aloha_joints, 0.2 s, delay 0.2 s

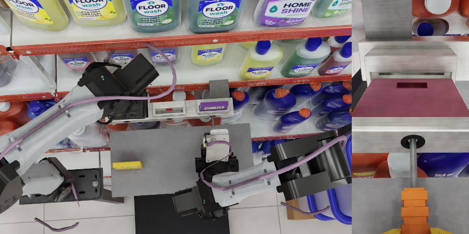R joints 101 102 45 -50 47 107, 77 -84 35, 75 -5 -66, -1 -100 7, 15. L joints -50 80 60 -66 -6 -50, 166 135 124, 13 1 -99, -1 -100 -1, 68. Camera -84 22 1116, 22 -1 -98, -6 -100 0
[-0.879, 1.393, 1.042, -1.147, -0.102, -0.868, 0.72, 1.768, 1.786, 0.793, -0.868, 0.817, 1.872, 0.16]

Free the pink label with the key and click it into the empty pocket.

[-0.878, 1.390, 1.026, -1.130, -0.103, -0.866, 0.58, 1.714, 1.759, 0.770, -0.820, 0.831, 1.802, 0.00]
